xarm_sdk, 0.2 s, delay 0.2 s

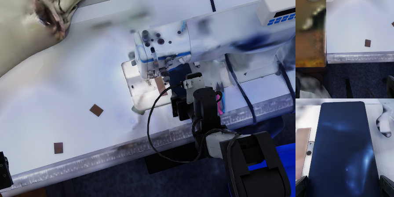R 419 -247 21, 82 -1 -57, -1 -100 0, 78. L 277 269 306, 49 -1 -87, 0 -100 1, 98. Camera 51 -17 1045, 35 -10 -93, -28 -96 0
right.set_servo_cartesian([419.4, -246.9, 21.1, 179.9, -55.2, -0.5])
right.set_gripper_position(678)
left.set_servo_cartesian([276.5, 269.2, 305.7, 179.4, -29.5, 0.0])
left.set_gripper_position(849)

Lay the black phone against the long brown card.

right.set_servo_cartesian([419.4, -243.5, 11.8, 180.0, -54.1, 0.5])
right.set_gripper_position(573)
left.set_servo_cartesian([276.5, 269.2, 305.8, 179.4, -29.6, 0.0])
left.set_gripper_position(850)
